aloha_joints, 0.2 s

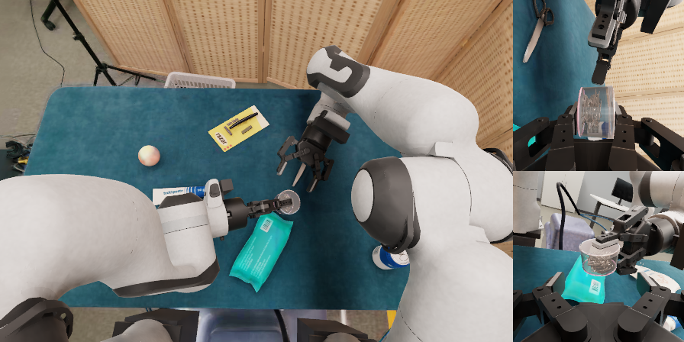R joints -1 48 4 -87 28 64 137, 428 -105 147, -88 41 -24, 31 88 35, 85. L joints -12 7 -12 -158 -129 117 46, 366 -75 148, 32 -91 -27, -11 -32 94, 34. Camera 169 -20 866, 36 2 -93, 6 -100 0
[-0.213, 0.122, -0.210, -2.753, -2.256, 2.047, 0.801, 0.40, -0.019, 0.830, 0.067, -1.523, 0.482, 1.122, 2.387, 1.00]

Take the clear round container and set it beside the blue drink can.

[-0.213, 0.121, -0.210, -2.753, -2.257, 2.046, 0.802, 0.00, -0.017, 0.814, 0.069, -1.556, 0.482, 1.136, 2.382, 1.00]
